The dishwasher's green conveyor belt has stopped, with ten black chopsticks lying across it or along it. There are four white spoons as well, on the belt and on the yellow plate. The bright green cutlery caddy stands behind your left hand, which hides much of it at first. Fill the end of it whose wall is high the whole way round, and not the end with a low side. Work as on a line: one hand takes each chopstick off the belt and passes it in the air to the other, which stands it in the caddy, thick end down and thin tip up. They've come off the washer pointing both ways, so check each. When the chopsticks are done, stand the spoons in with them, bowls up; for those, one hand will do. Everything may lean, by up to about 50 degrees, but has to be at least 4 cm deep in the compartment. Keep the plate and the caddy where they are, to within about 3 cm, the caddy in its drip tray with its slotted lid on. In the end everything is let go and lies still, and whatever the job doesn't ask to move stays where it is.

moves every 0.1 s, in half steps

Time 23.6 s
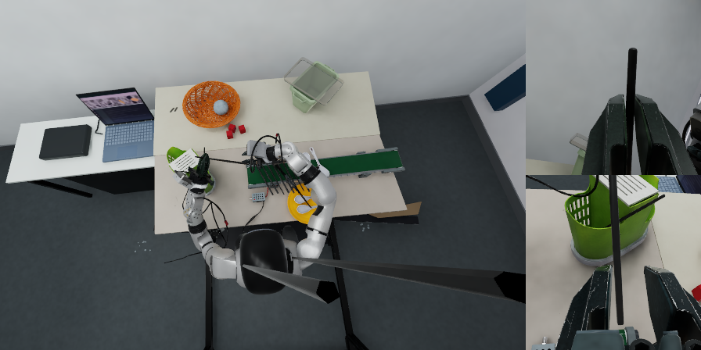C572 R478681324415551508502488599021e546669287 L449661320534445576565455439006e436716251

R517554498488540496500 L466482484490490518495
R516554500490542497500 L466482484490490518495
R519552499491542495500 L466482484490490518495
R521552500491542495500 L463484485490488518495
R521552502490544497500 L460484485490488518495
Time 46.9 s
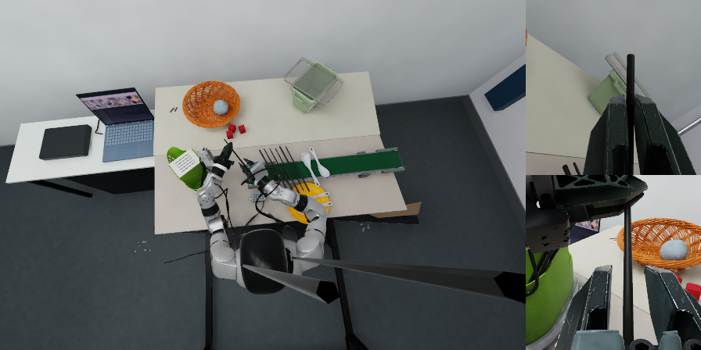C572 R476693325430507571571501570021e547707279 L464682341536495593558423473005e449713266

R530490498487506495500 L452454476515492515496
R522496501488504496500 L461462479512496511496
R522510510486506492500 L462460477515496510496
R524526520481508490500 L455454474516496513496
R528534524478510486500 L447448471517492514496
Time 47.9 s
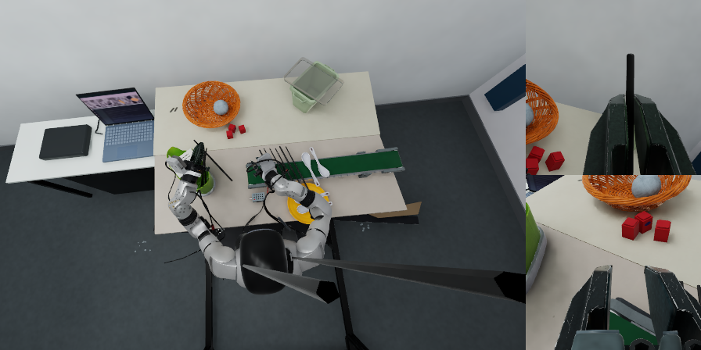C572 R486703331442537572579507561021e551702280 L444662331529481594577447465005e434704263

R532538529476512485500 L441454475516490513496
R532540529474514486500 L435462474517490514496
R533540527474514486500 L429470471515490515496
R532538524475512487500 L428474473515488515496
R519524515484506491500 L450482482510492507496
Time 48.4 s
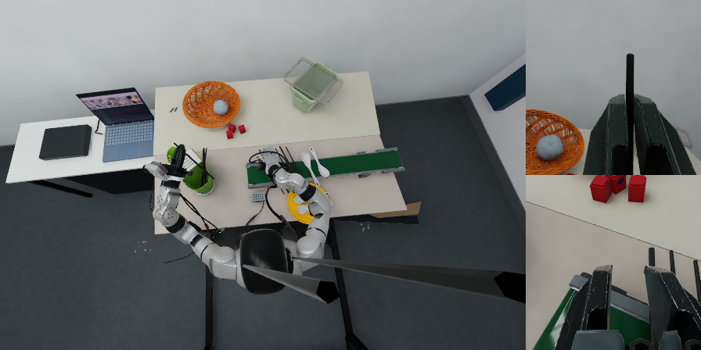C572 R493712337454557568585507552021e550698283 L431653325526472592586463464005e427699257

R516520513488506493500 L458492484509494505496
R514516512489506494500 L458496484508494507496
R514516512488506493500 L454496484510492507496
R509512509489504494500 L460494485508492507496
R507510508491504495500 L466496486507494504496
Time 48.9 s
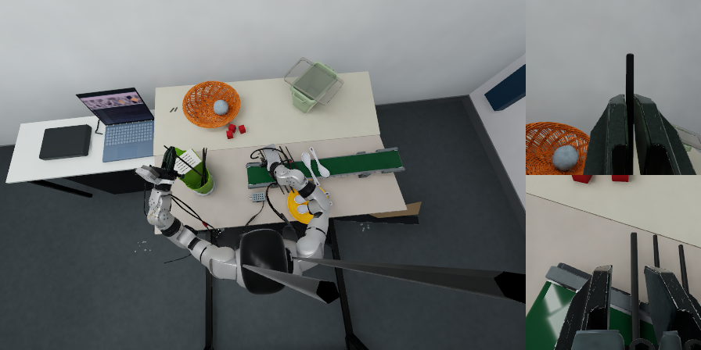C572 R496716340461565565588506547021e548697284 L424652322526468591588469464005e425698253

R505508507492504498500 L470496488505494503496
R506506506494502499500 L472496489505494503496
R506504506494502499500 L473496490504494502496
R503504506495502497500 L473496490504494502496
R505502507 L475498491504494502496
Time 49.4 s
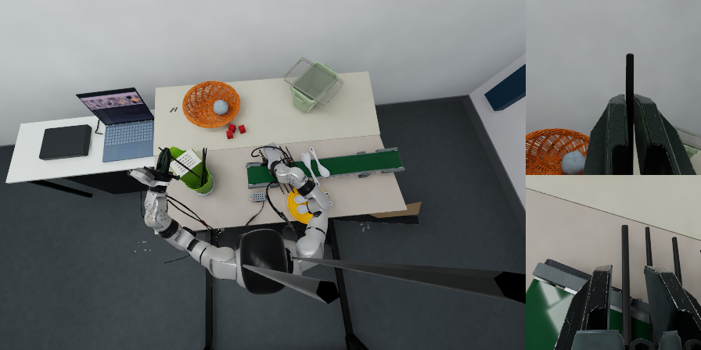C572 R498719341463569563589506545021e548696284 L420652321525466590589472465005e424697252

L481498492
R499496502 L485498494
R499494502 L488498493
R499494502 L489500494
R499496502 L489500494
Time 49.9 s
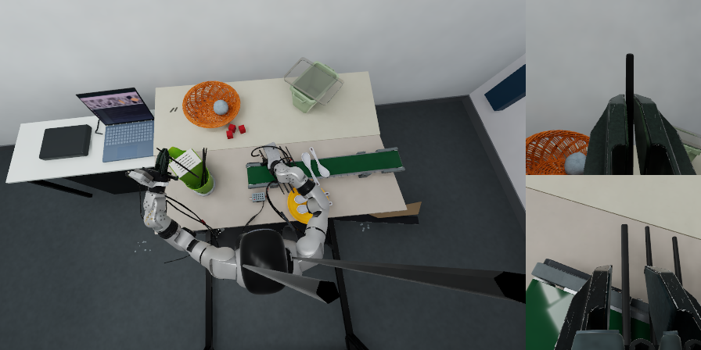C572 R498719341464569562589506545021e547696285 L419652320524465590590473465005e424697252

L491498495
L495498497
L496500500
L496500500
hold
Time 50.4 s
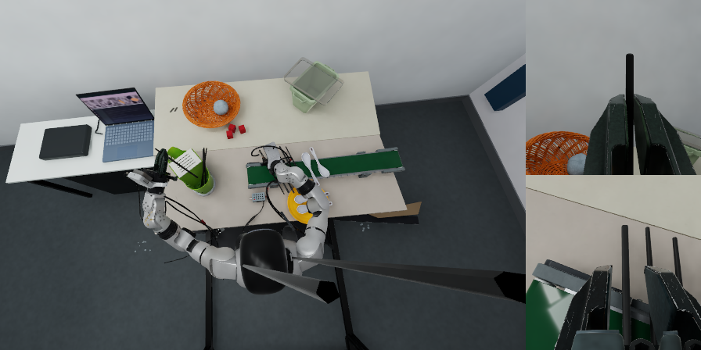C572 R498718341463569562589506545021e547696285 L418651320524465591590473466005e424698251

hold
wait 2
R494516506 L506526501496488507496
R489532512500498500500 L512552502493476512496
R488542518 L519566499494468519496
R491548520 L520564497496464520496
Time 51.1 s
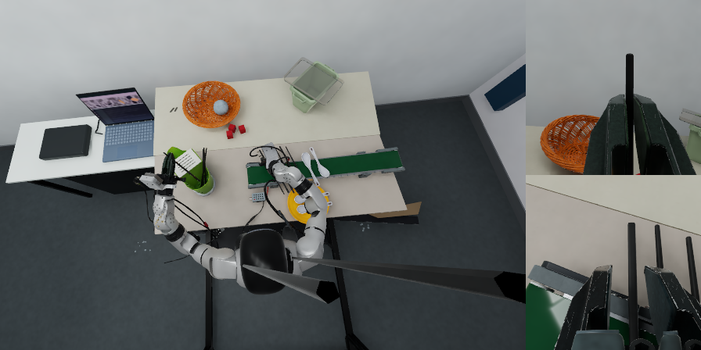C572 R495723343462569561588508546021e545697285 L420663321512472595596478481005e426705248

R494534515501500498500 L514538496500474516496
R499530511 L516540500500474516496
R501528507 L515556501495468518496
R498520504 L515550501494474515496
R502514501501500498479 L516540500499478515496
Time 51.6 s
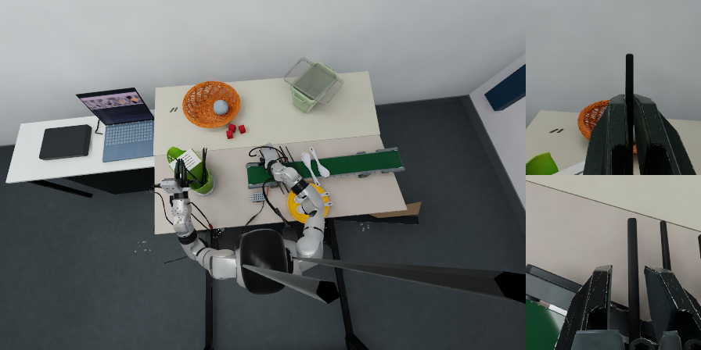C572 R495728345462569562588507546015e543698285 L423674321495476597599489502005e431714243

R503508499500500500479 L515550501498478512496
R501506498500500500492 L517558502498486508496
R501506498498500499495 L518546501502494505496
R503500499499500497495 L513526500503498504524
R503494499499500497495 L508510502502500501524
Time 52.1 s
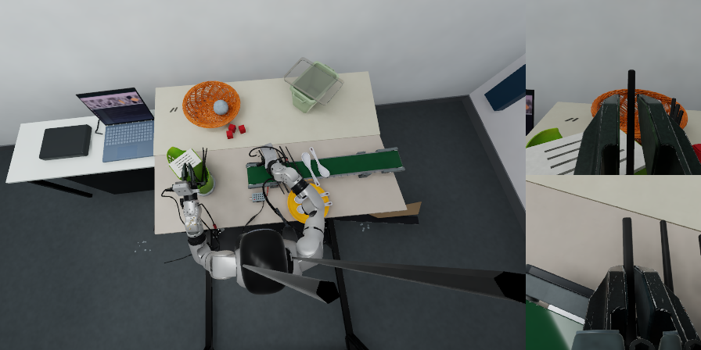C572 R495728345462569562588508546006e543698285 L425684321488477597599493511011e436719240

R501482498 L510502481501502503516
R498470499 L514504457
R497458501 L530504448508506511508
R497456501 L545502454514512521508
R493462496498496504495 L557502470519514533505
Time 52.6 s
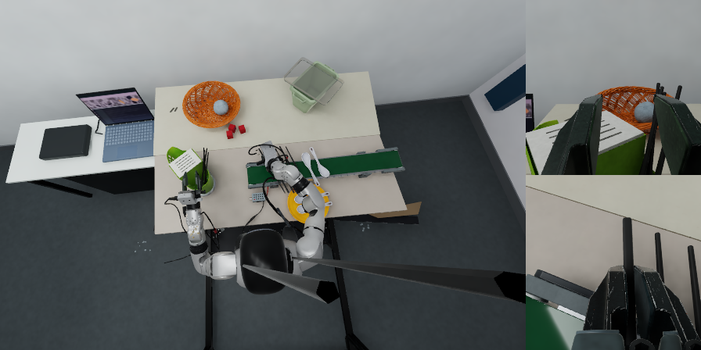C572 R495723345463570561588506547006e543695286 L430687313494474596600502507034e438721231

R487468495497494505495 L566504483520518538500
R480472491496494507495 L569510490521520541500
R477476492493494508495 L568516491521518541500
R473478490493492508495 L571518491519518540500
R473480490493492508495 L571518491519520540500
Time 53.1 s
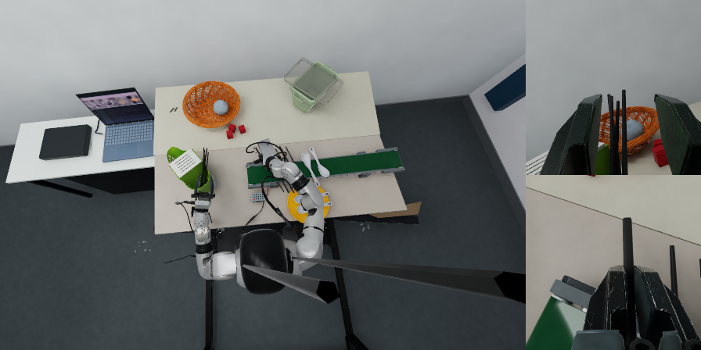C572 R492719344459570558586510549006e542693287 L442689311514461591596529497035e441723227

R472480489493490508495 L571520491519520540500
R470480488493490510495 L571522491518520539500
R470478488493490510495 L572520489518520539500
R471480487493492510495 L572520489518520539500
R473478488493492508495 L570520488519520540500
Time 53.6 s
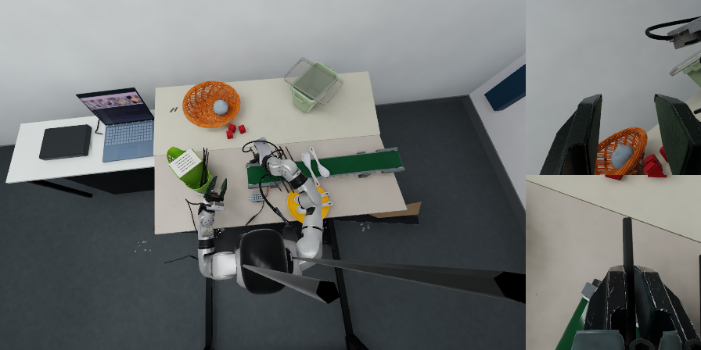C572 R486715342451571551582518554006e539690288 L458693309542458580579560490035e442724230

R472478489493490508495 L570522488519520540500
R470478488493490508495 L570524488518520539500e508506523
R470480488492490507495 L570524488518520539500
R471482487491490509495 L569522490516518538500
R473480488493490510495 L569524490516518538500
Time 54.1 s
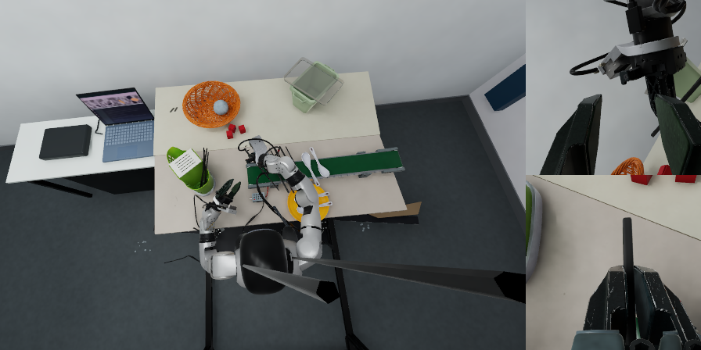C572 R480711340445571544578524558006e535687289 L472698307565464567555583491035e442724235

R474482486493490508495 L570524488516520538500
R471478487493490508495 L568522487518520539500
R473480488493492508495 L563520489518518535500
R476484489493492505495 L555518491513516530500
R481486490494494506495 L546514491511514522500
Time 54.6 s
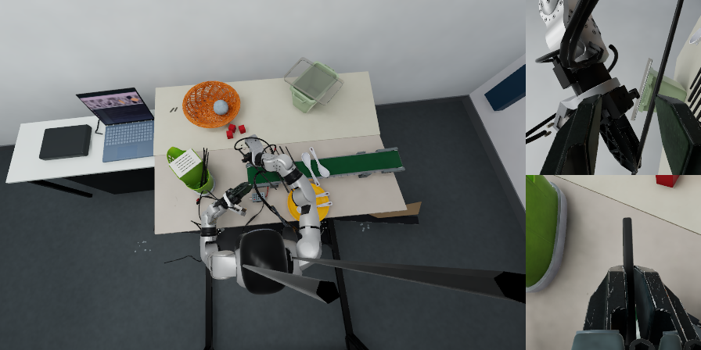C572 R475708338439570538573530561006e532684290 L485702305581478554528596497035e442723241

R488490493496496503495 L531508494505508512500
R489492494496496503495 L525506495504508509500
R488490493498496504495 L523502494504508509500
R488490493498496504495 L526502494506508510500
R488490493498494504495 L523504494505506507500
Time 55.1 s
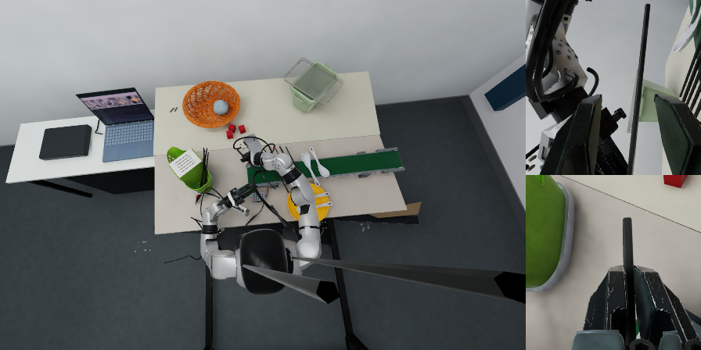C572 R474707338438569536572533561006e531683290 L489705305585485550518598499035e442723243

R488490493498494504495 L523500494507506508500
R489492494 L522498494506506506500
R489494494 L522498494506508506500
R493492496 L516498495504506502500
R496492498 L511496497
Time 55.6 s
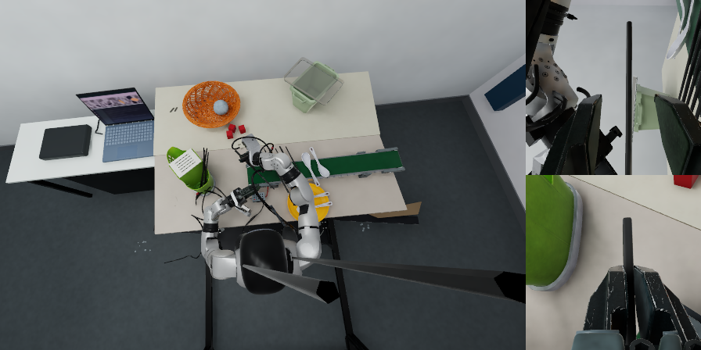C572 R472706337436569534570534562006e530682290 L492706304588489546511599503035e442723245

R496494498 L506494497
R496492498 L506494497
R496492498 L506494497
R496494498 L506494497
R496494498 L504494497
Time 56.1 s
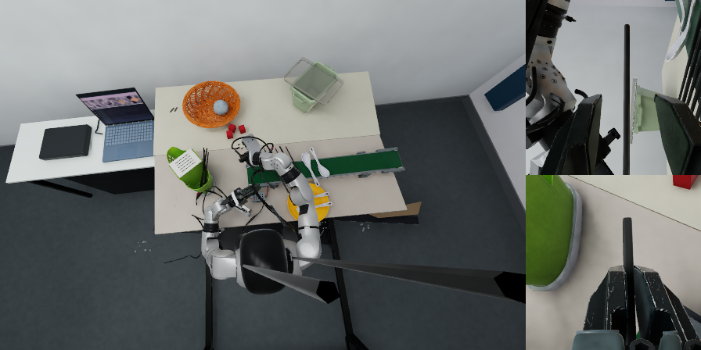C572 R472706337437569534571534562006e530682290 L493706304588489546512599502035e443723245

R496496498 L503494499
L503496499
hold
hold
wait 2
L513498505
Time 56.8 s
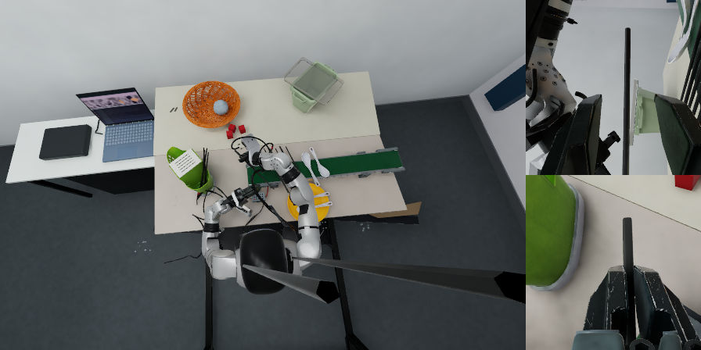C572 R472706337436569534570534562006e530682290 L493705304588488545513599502035e443723245

L527496508
L538498514499500502486
L541502517499500506486
L539502521499500506493
L537504520
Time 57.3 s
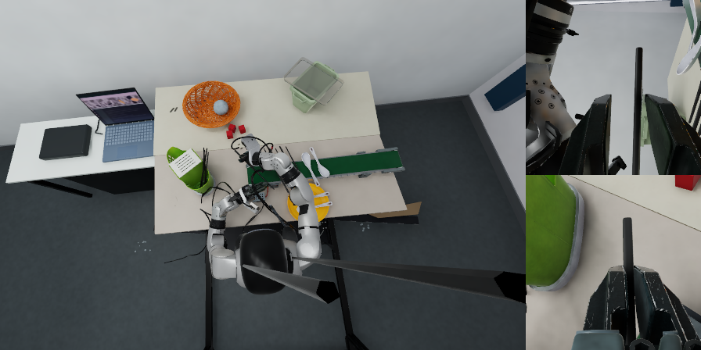C572 R472706337436569534570534563006e530682290 L502703306589486544514599503022e448724249

L522508514496498503477
L510508507498498504477
L503506504499498502492
L503504504499498502495
L501504503499498502495
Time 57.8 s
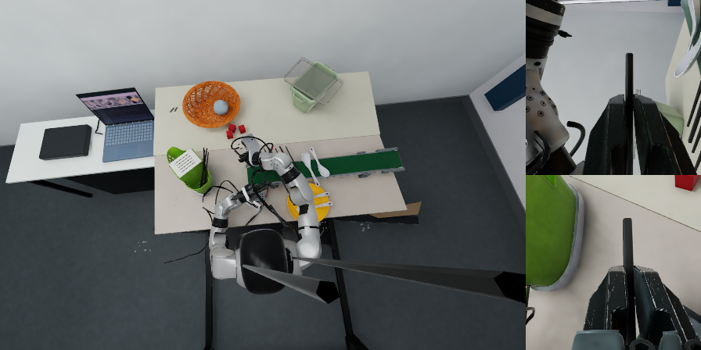C572 R472706337436569534570534563006e530682290 L504703307589487544513599502006e449724250

L500504504499498502495
R502500501499500502517 L501504503
R502498501497500501517 L501504503
R503492504497500501512 L496496500498500499495
R506486506 L489488499496500495495
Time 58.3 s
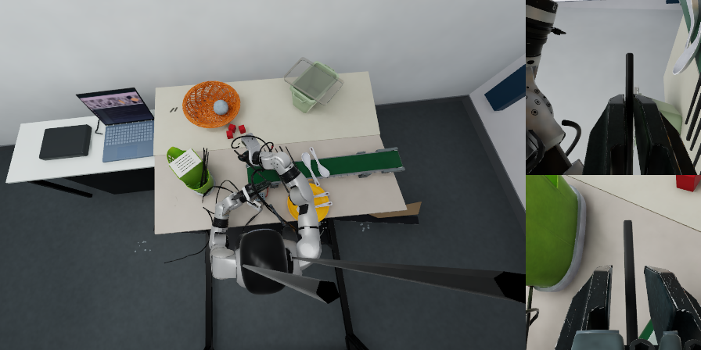C572 R472704337435569533570535562021e530681290 L504704308588488545512599501006e449724250

R507480508 L475466500488498484495
R512474511 L462446500484496475495
R524484511503504495500 L451434498480494469495
R533496506506506494500 L446428498479492468495
R528500504505506496500 L460446499484494475495
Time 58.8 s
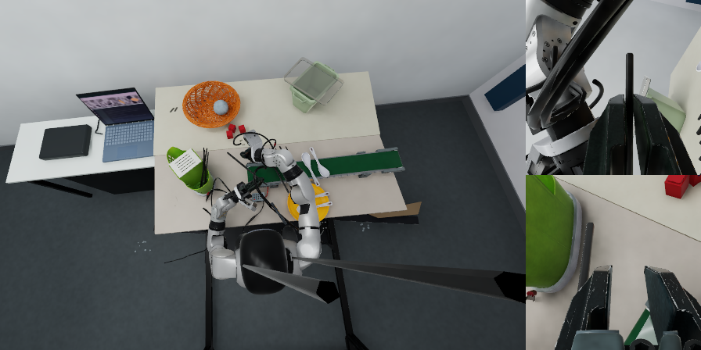C572 R475701338437569535571533562021e530678290 L496694308584481550527596491006e448724249

R529506493506506497500 L460446499484496475495
R540516490507508495500 L454442500481496472495
R535512489508506498500 L460450499483496477495
R532506488511506497500 L457448500483494477495
R541512488512508495500 L453442499480494473495
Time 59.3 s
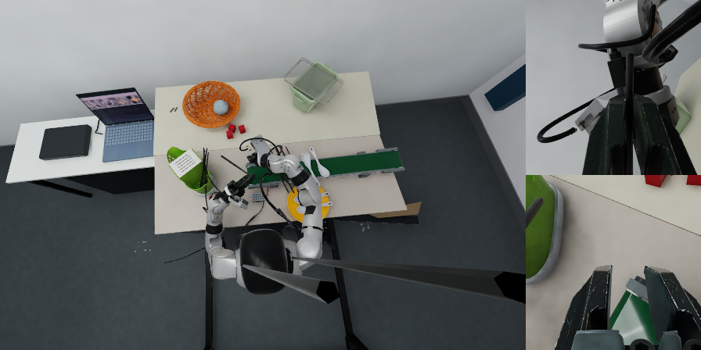C572 R483705336442570542576527560021e539686289 L487681309577473558547586478006e446723248

R534510491508508498500 L462452500485494478495
R533506490510508499500e518540487 L460450499483496477495
R541512492511510497500e520546484 L454444500479494475495
R539510496509510496500 L462452500485494478495
R542508498513510493500 L461454501483494477495
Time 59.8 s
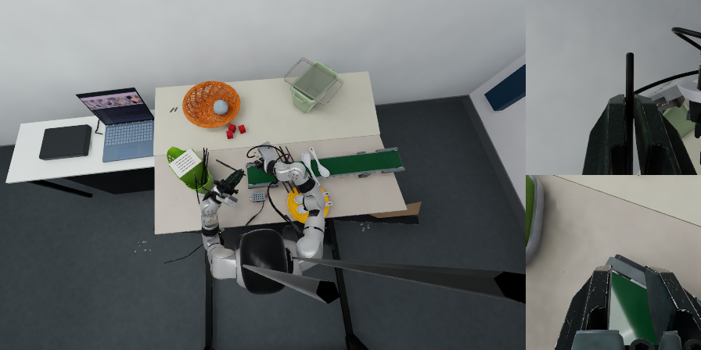C572 R490708333446569548579522557021e544694286 L479670309569467565562573470006e444721251

R549514494513512493500 L453448502479494475495
R541514495510510494500 L461456501482496479495
R535508494509508496500 L451468498480494478495
R541512492509510496500e519532478 L437470498478494477495
R541516492509510496500e518534476 L438470496482494479495
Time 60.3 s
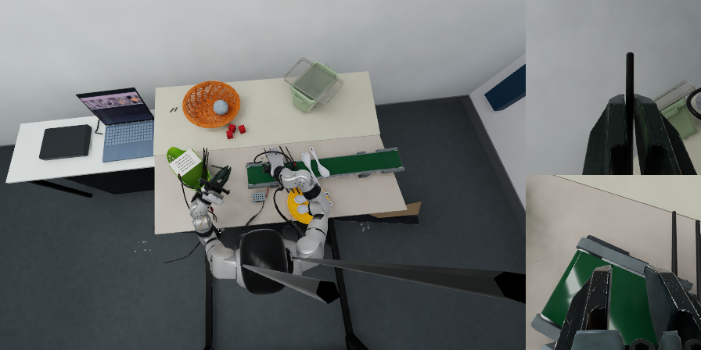C572 R498712331452568555583515553021e550699282 L470661308561466571573558465006e441717256

R540512497512510495500 L435476494482494479495
R542512498513512493500 L427482492482494479495
R545514497510512494500 L423482490484494480495
R532508499507508495500 L444488495488496484495
R529506502506508497500 L454490498490498485495
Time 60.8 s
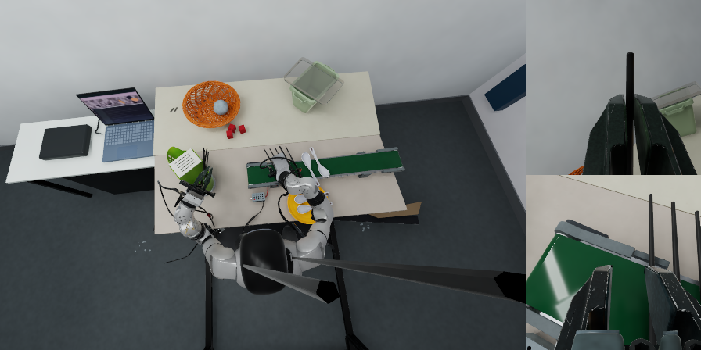C572 R504715328457566561586509550021e554704277 L455656306553466578583541462006e437712257

R527508501506508497500 L458492498491498488495
R527510501506508497500 L458492498491498488495
R524508502505508496500 L465494497491498491495
R522506501505506496500 L471494498493498492495
R521506502504506497500 L476494498494498494495
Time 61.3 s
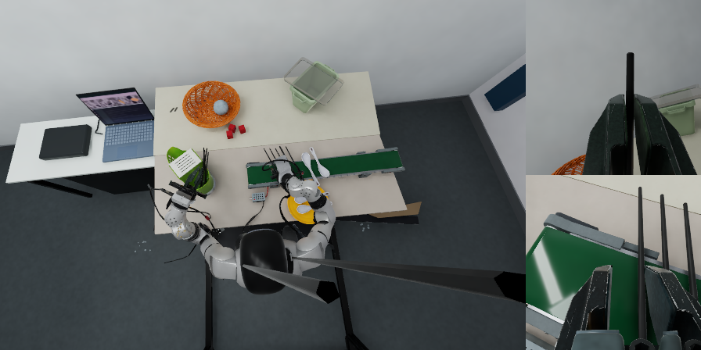C572 R507716328460565564587506549021e556705275 L448654305549466580586533461006e434710257

R521506502504506497500 L478496499496498495495
R519506503504506497500 L479496500496498495495
R520506502502506496500 L479496500496498495495
R520506502502506496500 L482496499
R515506501501506498500 L487496500
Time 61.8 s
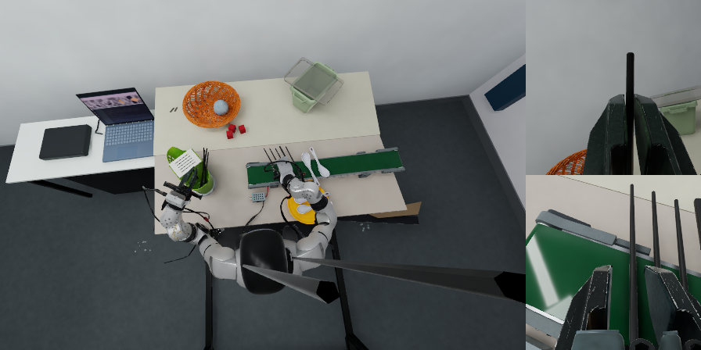C572 R509717327461565566588505547021e557706273 L444653305547467582587529461006e433708257

R512506502 L493498501
R512504504 L497498501
R510504503
R512506504
R510504503
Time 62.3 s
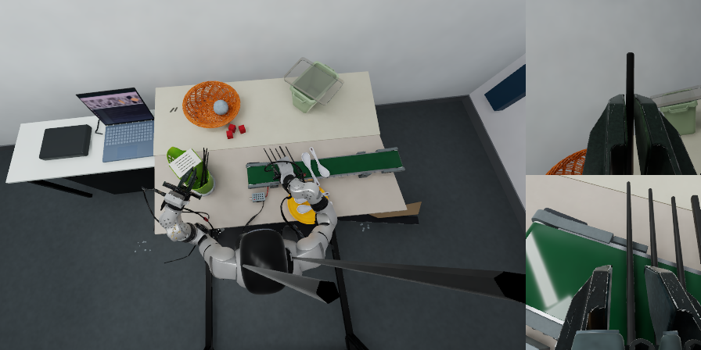C572 R510717327462565566589505546021e557706273 L444653305547467582587529461006e432708257

R506502501
hold
hold
hold
R494516511 L491518509495494493495
R488530518501498498500 L482536517489486487495
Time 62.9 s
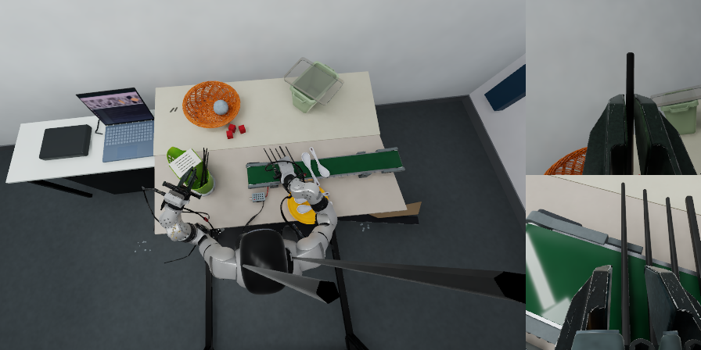C572 R510718329463564567589504545021e557707273 L443655306546467583589526461006e433709256

R482546524 L470556527483476482495
R480550524 L461564531480470478495
R487536516 L472546523486478483495
R493528510 L472546522487478486495
R493526505 L468556526483474484495
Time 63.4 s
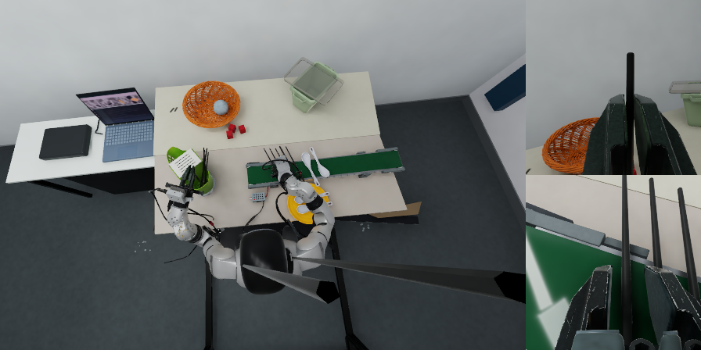C572 R508726332463564567589503546021e555708273 L438664311529472591596511473006e437715255

R493522501 L474546522485478485495
R494512499500498500479 L474548522485478485495
R495506497500498500479 L470558527483474482495
R495504497500498500492 L475548521487480486495
R495504497 L476544519490484490495
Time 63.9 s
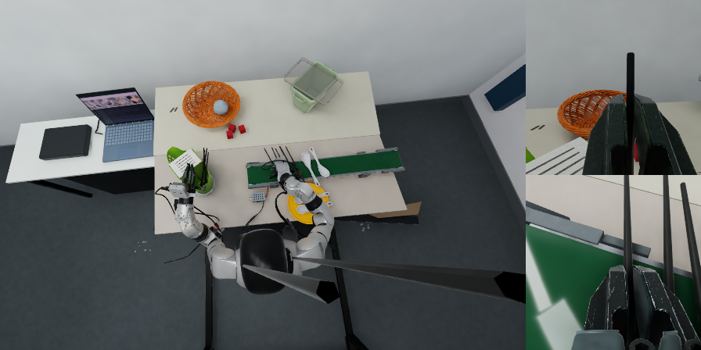C572 R508728333463564568589503546005e555709272 L431677317509481598599495490006e443719254

R495504497 L475548521489484492495
R496488495 L474550522492488493495
R497472496 L478544520496494498495
R488450498501496503496 L484526512500498500523
R482430504507496508496 L495508504502498501523
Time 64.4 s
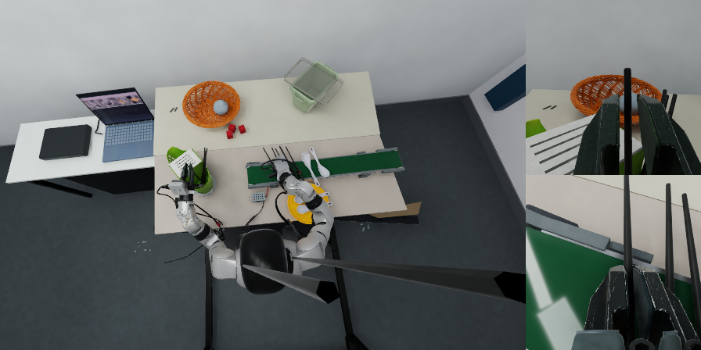C572 R507723333462564567588503547005e554708274 L426685321502485599599490497018e445722251

R470436502511494513496 L503498481502500501515
R459448500516490517496 L504496459500502500500
R451452503521490520496 L514494462499510490509
R448450508524490520496 L525490475500518484509
R449454506524490520496 L536490506498526474505
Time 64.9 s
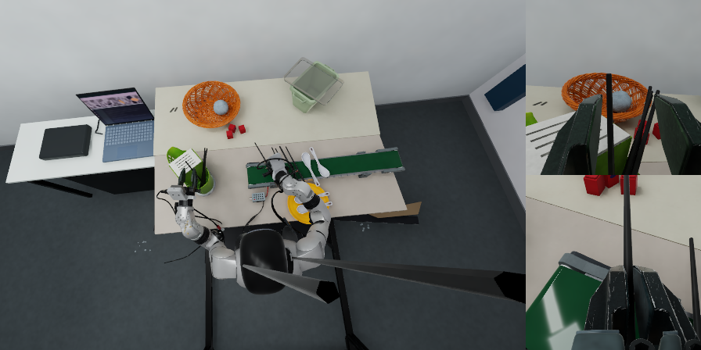C572 R498714333451551571585508553005e551708275 L428684316507485599598484491035e445722251

R451454507524490520496 L541492525497530471500
R449450506525490520496 L544496537496534466500
R449452506524490520496 L544500540496534466500
R449452506524490520496 L546498541496536466500
R451454507524490520496 L546498541495536468500
